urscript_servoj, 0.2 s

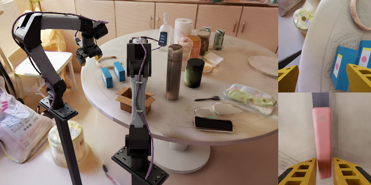R joints 41 143 127 -70 0 15, 375 69 34, 5 5 -100, 44 -90 -2, 19. L joints -4 75 59 -63 -21 -81, 250 301 142, 20 34 -92, 97 -22 13, 66. Camera -427 -637 730, 61 54 -57, 66 -75 0
servoj([0.7141, 2.4900, 2.2161, -1.2207, -0.0060, 0.2649]) # right
rq_move(202) # right
servoj([-0.0741, 1.3084, 1.0318, -1.1064, -0.3663, -1.4092]) # left
rq_move(74) # left

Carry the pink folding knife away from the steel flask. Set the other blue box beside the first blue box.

servoj([0.7171, 2.5117, 2.1787, -1.1630, 0.0183, 0.2572]) # right
rq_move(240) # right
rq_move(72) # left
